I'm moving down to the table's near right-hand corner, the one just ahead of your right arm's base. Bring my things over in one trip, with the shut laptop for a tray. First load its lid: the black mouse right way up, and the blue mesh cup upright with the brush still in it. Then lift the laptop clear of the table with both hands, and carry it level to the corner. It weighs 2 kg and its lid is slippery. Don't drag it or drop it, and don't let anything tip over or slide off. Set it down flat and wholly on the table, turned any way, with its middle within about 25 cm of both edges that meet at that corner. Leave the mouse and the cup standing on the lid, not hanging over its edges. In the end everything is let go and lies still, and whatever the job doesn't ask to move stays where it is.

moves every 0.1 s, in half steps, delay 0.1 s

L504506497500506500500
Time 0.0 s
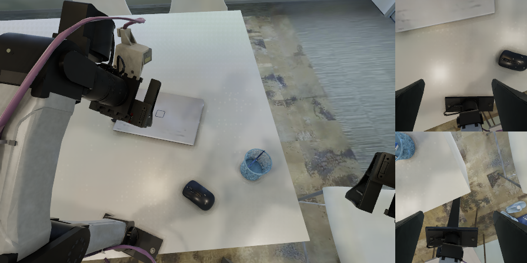C563 R589601265516588545594501466087 L464603313519589542593498463087

L507510493500512500500
L515520488502526500500
L524520485506538497500
L531520476506548497500
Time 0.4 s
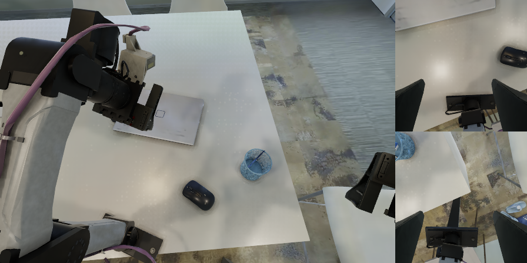C563 R589601265516588545594501466087 L464607313520591537591498458087

L536520471508554497500
L539522473510558497500
L537522473509558495500
L537522473509558495500
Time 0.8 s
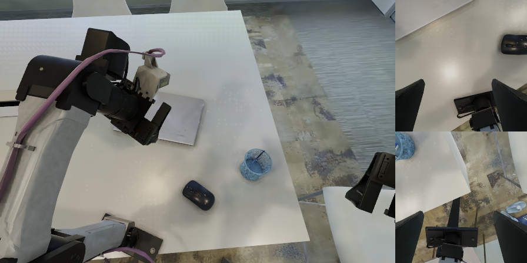C563 R589601265516588545594501466087 L468613309528591531579497438087

L539522473509558495500
L539524473509560495500
L539524475509560493500
L539524475509560493500
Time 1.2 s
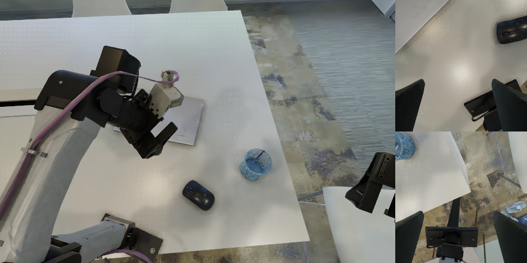C563 R589601265516588545594501466087 L473620304535591522559496420087

L539522475509560493500
L539522475509558493500
L539522477509558491500
L537524475509558491500
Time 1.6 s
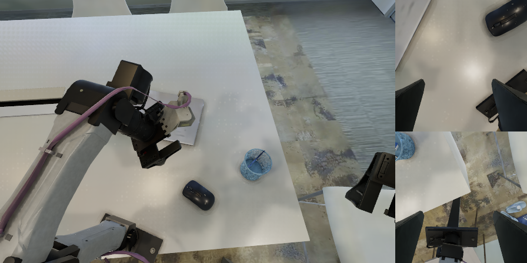C563 R589601265516588545594501466087 L477626300540591510535495407087

L537524475509558491500
L539524475509558491500
L539524477509558491500
L539526477507558491500
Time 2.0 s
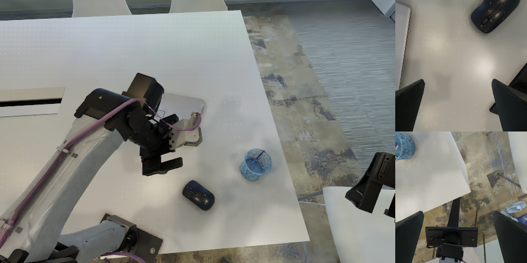C563 R589601265516588545594501466087 L481632296542591499509495401087

L539530477507558491500
L539534479505558491500
L539536479503556492500
L538536479503556492500
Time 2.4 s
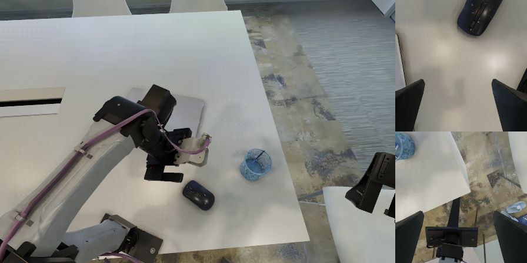C563 R589601265516588545594501466087 L485638292541590488481496402087

L537536477503556492500
L537536477501556492500
L537538477501556490500
L538540479501544490500
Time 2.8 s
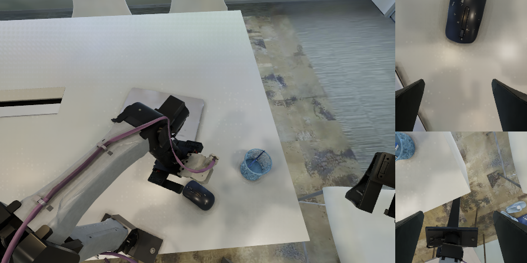C563 R589601265516588545594501466087 L489644288537590477455496411087

L536538479501532490500
L532532480501522492500
L526526480499516494500
L520516485497512494500
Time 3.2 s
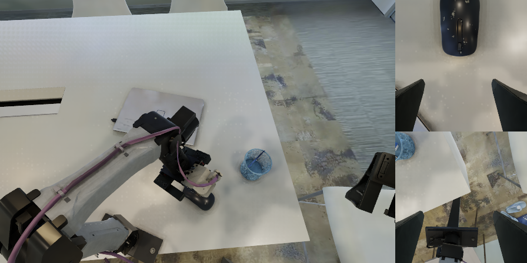C563 R589601265516588545594501466087 L493651286534590473441498419087

L518514487497508494500
L519514489497504494500
L518516487497504494500
L516516486495502495500
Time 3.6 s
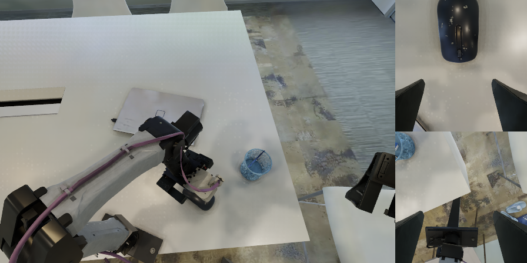C563 R589601265516588545594501466087 L495654285534590472439499421087

L516516486496502497500
L516514486496500497500
L515508488496500497500
L511504490496498497500
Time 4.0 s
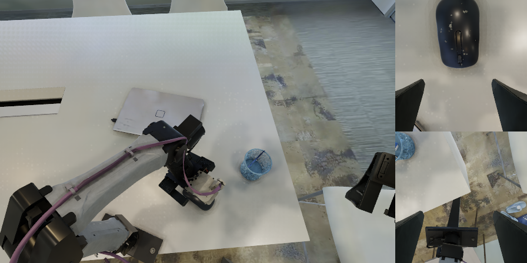C563 R589601265516588545594501466087 L496656284533590472438499422087

L509502493495500495500
L509502493495500495500
L511500492495500495500
L511500492495500495500
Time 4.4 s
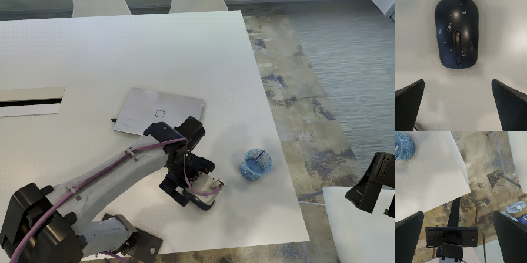C563 R589601265516588545594501466087 L496657283533590472438498422087

L511500494495500495500
L511500494495500495500
L511500494
L511498494
L511498494
L509498495
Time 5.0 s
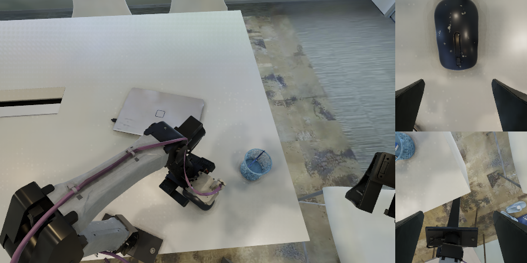C563 R589601265516588545594501466087 L496657283534590471438498422087

L508498497
L508500497
L506500497
L506500497
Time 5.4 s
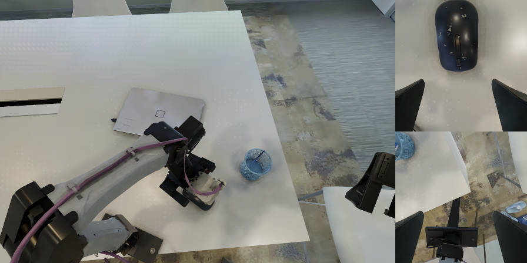C563 R589601265516588545594501466087 L497657283535589471438498422087

L504500497
L504500497
L504500497
L504500497
L504500497
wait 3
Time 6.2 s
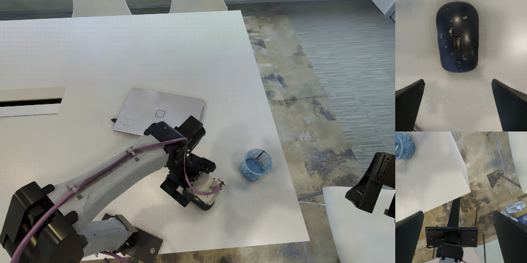C563 R589601265516588545594501466087 L497656283535589470438498422087

hold
L507514493500498502500
L517528488500496502500
L521546479498494502500
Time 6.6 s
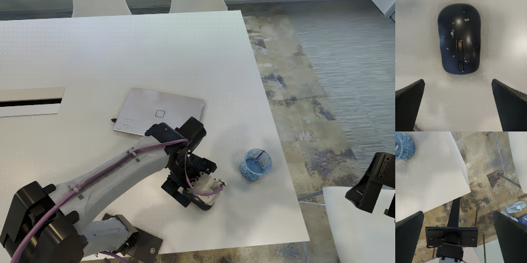C563 R589601265516588545594501466087 L498658283536588471438500422087

L519552477499492504500
L515548476497492504500
L506528485497492504500
L503522490497494504500
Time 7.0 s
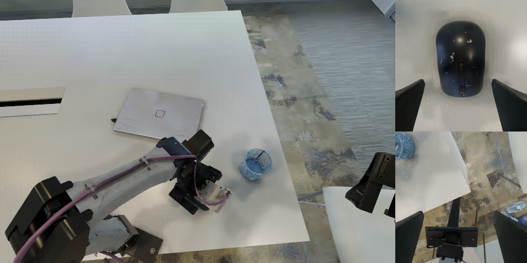C563 R589601265516588545594501466087 L503666279537588471439500421087

L505522493
L507524491
L505522491
L501514496
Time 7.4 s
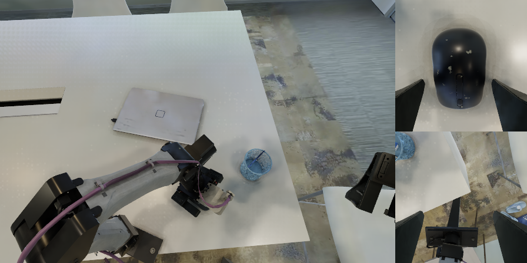C563 R589601265516588545594501466087 L504670278537588471440499420087

L501512496
L504512497
L503516496
L501516496
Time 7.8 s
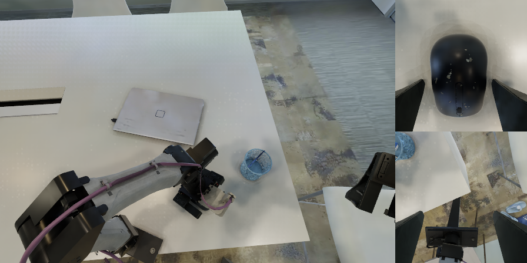C563 R589601265516588545594501466087 L505672277537588471440499420087

L500510498503498504460
L498504500503498504460
L498502502503498504473
L497502504503500504481
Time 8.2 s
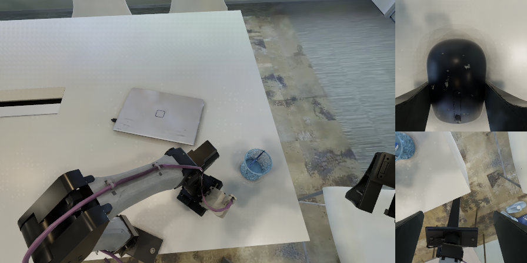C563 R589601265516588545594501466087 L506674276537588471441498419062

L497502504503500504481
L497502504503500504481
L497502504
L497502504
L497502504
L497502504
L497502504
L497502504
L497502504
L497502504
L499484504
L498466502
L498426512
L502390528508500497490
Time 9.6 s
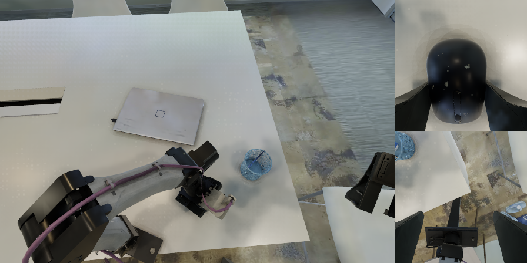C563 R589601265516588545594501466087 L503673274533588467441493420062

L503390564517492488490
L491410586518486485490
L474434588515484490490
L468452589513484492490
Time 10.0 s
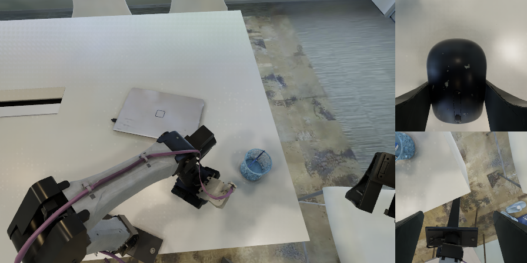C563 R589601265516588545594501466087 L501660280535589470446492416062

L466466593513484492490
L460478592511484494490
L475482566507490495490
L475480566507490495490
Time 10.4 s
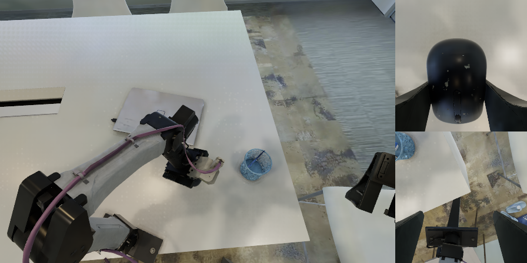C563 R589601265516588545594501466087 L494657292539589476457495410062

L468478575507486495490
L458480590509482495490
L471480567510488497490
L472480564510490497490
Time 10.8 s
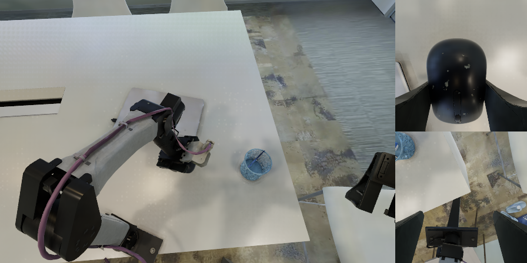C563 R589601265516588545594501466087 L488657302542588480466495406062

L465480573508486497490
L453480589508480497490
L467482567508486497490
L468480565508488497490
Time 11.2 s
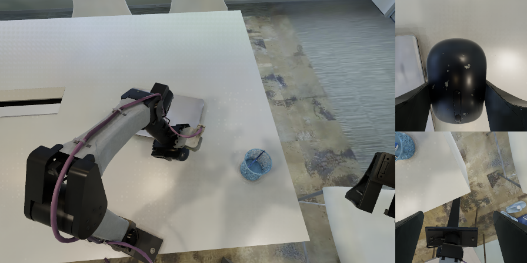C563 R589601265516588545594501466087 L483657312544588485475495403062

L463478574508486497490
L453480589508480499490
L464482565508486499490
L464482561506486499490
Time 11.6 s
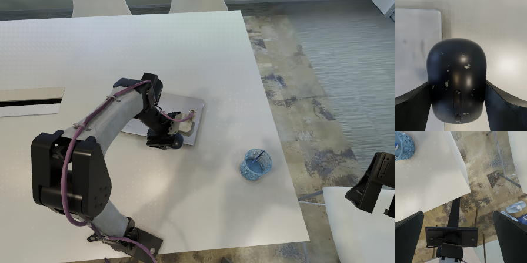C563 R589601265516588545594501466087 L477657321546588489484496401062

L459480570506482499490
L447482588508476499490
L460482564506482499490
L460482560504482499490
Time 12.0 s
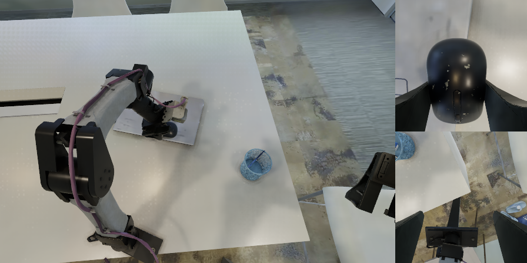C563 R589601265516588545594501466087 L471657331547588494493497400062

L457480568504480499490
L447482586504476499490
L458484560504480499490
L460484560504480499490
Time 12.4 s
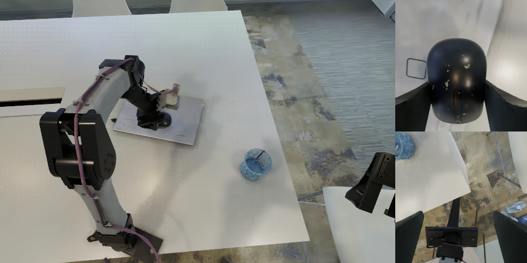C563 R589601265516588545594501466087 L465657341547588498503497400062

L455482569504478499490
L445484584506474499490
L455488558504480499490
L460504550502482500490
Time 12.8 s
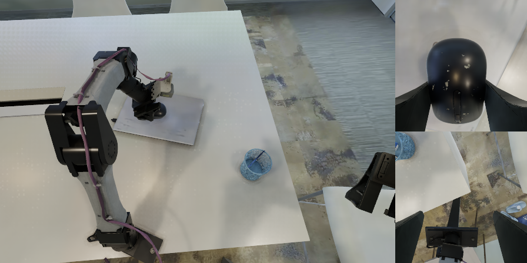C563 R589601265516588545594501466087 L460657351547588504513497401062

L464512547502484500490
L461520552504482499490
L467510537504486501490
L474508530506490501490
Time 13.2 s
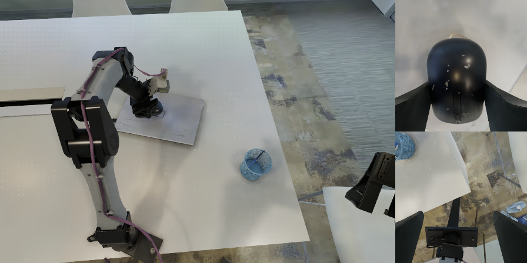C563 R589601265516588545594501465087 L456662356547588505520495402062

L479506527506494501490
L481506523506496501490
L480512519
L480508517504496501490
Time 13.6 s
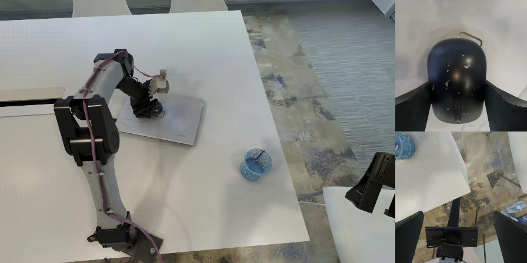C563 R589601265516588545594501465087 L455665359547588506521496402062

L481510511
L483514508
L482516504
L484520500
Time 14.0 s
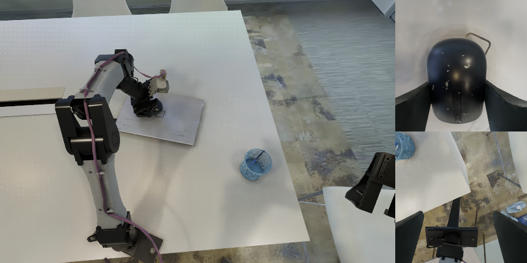C563 R589601265516588545594501465087 L455667360547588509522498402062

L484518498
L484512500
L484510500
L484510500
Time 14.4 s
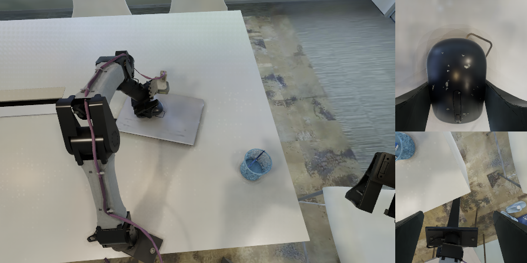C563 R589601265516588545594501465087 L455668360547588509522498402062

L484510500
L484510500
L484510500
L484510500
L484510498
L486510498
L488510498
L488510498
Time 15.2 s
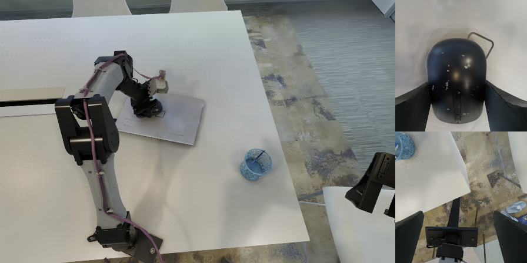C563 R589601265516588545594501465087 L454668361548587510523498403062

L488510498
L498494502502500500490
L509476507507502495490
L509478507507502495524
L507478507507502495524
L507478505505502495518
L504480503
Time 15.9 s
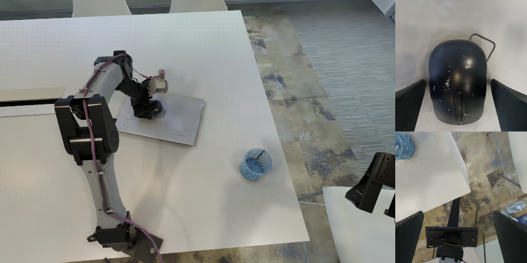C563 R589601265516588545594501465087 L455668361549587510523499403084

L504480503
L503480504
L496462501
L490444499
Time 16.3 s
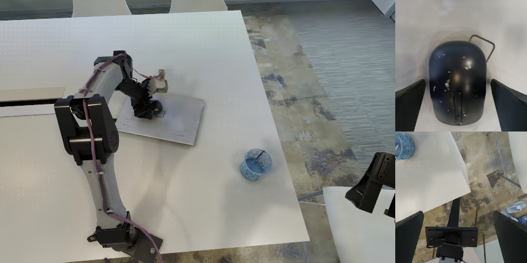C563 R589601265516588545594501465087 L455667361550586510523498403084

L478402501506502499500
L469364510514502500500
L486352502518500502500
L508358483516498502500
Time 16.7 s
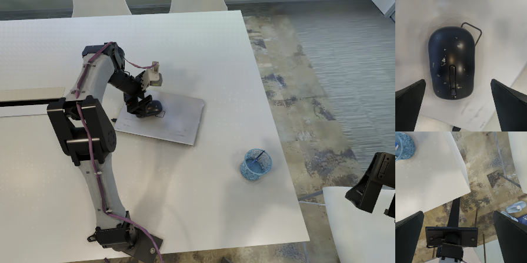C563 R589601265516588545594501465087 L451656359550586508525494403084

L542388466513494504500
L564400465517488508500
L582420453513484508500
L567446455505486505500
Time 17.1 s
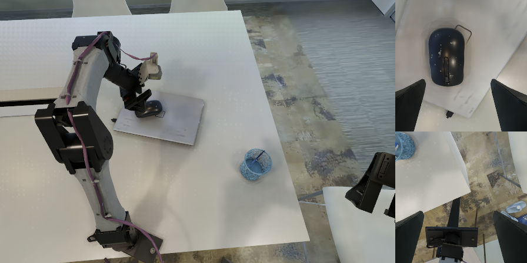C563 R589601265516588545594501465087 L455645355548587513529499404084

L560460454501482506460
L560466454501478508460
L569462446501476510472
L559456456503482508492
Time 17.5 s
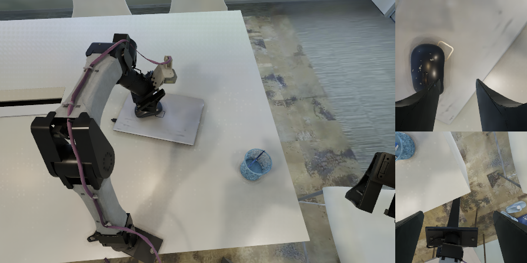C563 R589601265516588545594501465087 L466644348545588515536498407044

L557456456505480505500
L559460456505478507500
L565460447503476508500
L555460456505480505500
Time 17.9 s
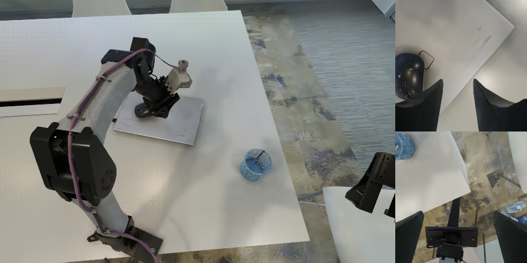C563 R589601265516588545594501465087 L476643341541590517543498410038

L551460459507478505500
L555462456507476507500
L566462449505476507500
L549462459507480505500
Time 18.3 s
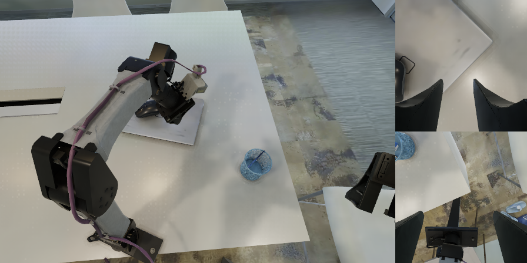C563 R589601265516588545594501465087 L487642335536591519550498414038

L547462461509476505500
L551462459509474507500
L566462451507474507500
L548462463509478505500
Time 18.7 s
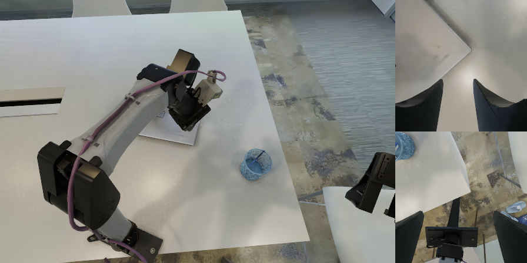C563 R589601265516588545594501465087 L497641328531593521557499418038

L544460466510476503500
L550458463511474505500
L565456455511474505500
L552454469510478503500
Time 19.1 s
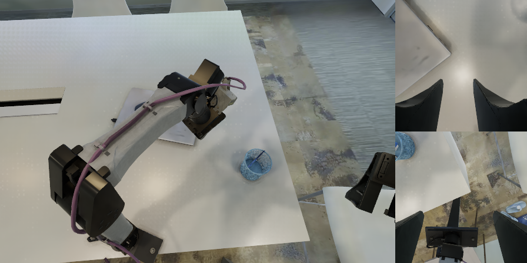C563 R589601265516588545594501465087 L506641321525594522564501423038

L553454477512476500500
L557462476510474503500
L570468464509474505500
L555470474508478503500
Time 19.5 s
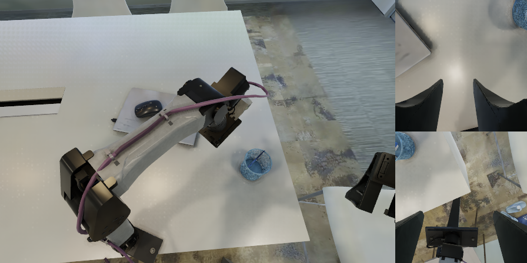C563 R589601265516588545594501465087 L515638314521595524571502429038

L555468476510476503500
L559466474510474503500
L574466466512474502500
L557470474512478500500
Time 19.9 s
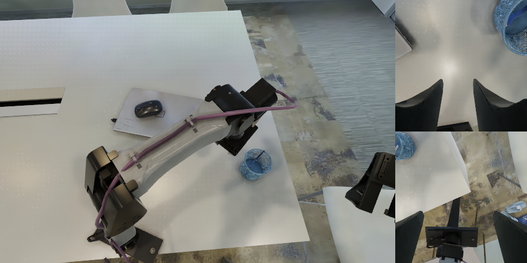C563 R589601265516588545594501465087 L525638307515596525577505436038

L552480485512478498500
L547486490512480498500
L549492489510484501500
L543492486510488501500
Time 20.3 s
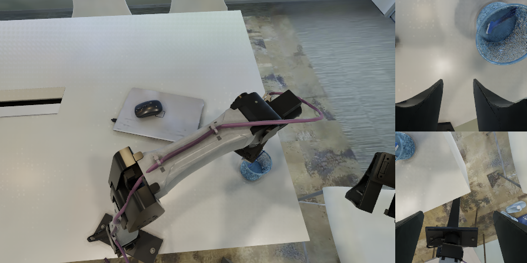C563 R589601265516588545594501465087 L534639303511596527582506443038

L537488491510488499500
L524480497512492498500
L517482504512494496500
L511486507512498496500
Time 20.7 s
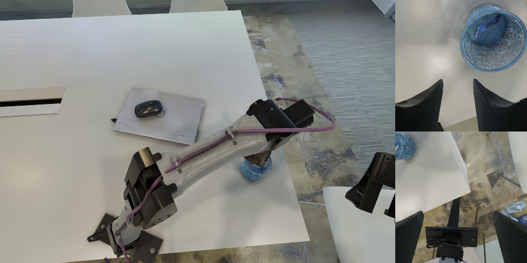C563 R589601265516588545594501465087 L538642301509596527584507447038

L511490509512498498500
L507496507510500501500
L505502505508500501500
L505506505508500501500
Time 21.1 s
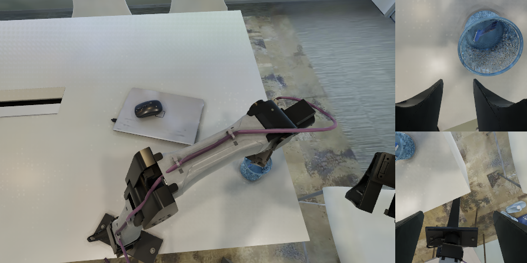C563 R589601265516588545594501465087 L540642302510595528585506448038

L500504502506500503500
L498498502506500503500
L498494502506500503500
L498492502506500503500
